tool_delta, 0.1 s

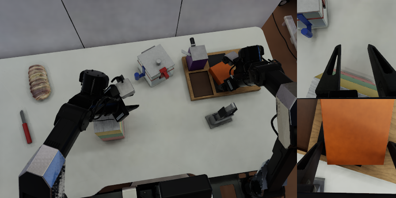R 318 881 378, -16 94 31, 88 0 48, 97. L -52 749 253, 66 67 34, 45 1 -89, 41. Camera 922, 0 95 33, 100 0 0

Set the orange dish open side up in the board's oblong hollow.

R498499503500500500465 L500500500500500500501
